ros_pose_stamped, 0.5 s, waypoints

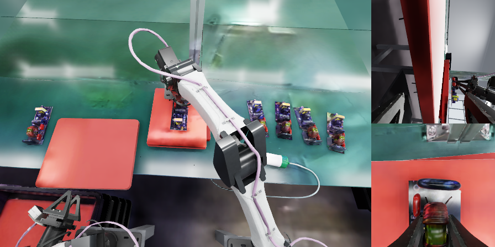R 499 40 103, 40 0 -91, -1 -100 0, 22. L 123 380 25, 98 -12 -14, 14 -2 99, 56. Camera 91 0 696, 44 2 -90, 5 -100 0
right_pose: {position: {x: 0.4990, y: 0.0399, z: 0.1032}, orientation: {x: -0.978, y: 0.004, z: -0.207, w: 0.000}}
right_gripper: {position: 0.0216}
left_pose: {position: {x: 0.1233, y: 0.3796, z: 0.0247}, orientation: {x: 0.566, y: 0.499, z: 0.434, w: 0.492}}
left_gripper: {position: 0.0561}

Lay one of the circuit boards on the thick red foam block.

right_pose: {position: {x: 0.4983, y: 0.0426, z: 0.1026}, orientation: {x: -0.978, y: 0.002, z: -0.209, w: 0.000}}
right_gripper: {position: 0.0063}
left_pose: {position: {x: 0.1233, y: 0.3797, z: 0.0247}, orientation: {x: 0.565, y: 0.500, z: 0.435, w: 0.492}}
left_gripper: {position: 0.0558}
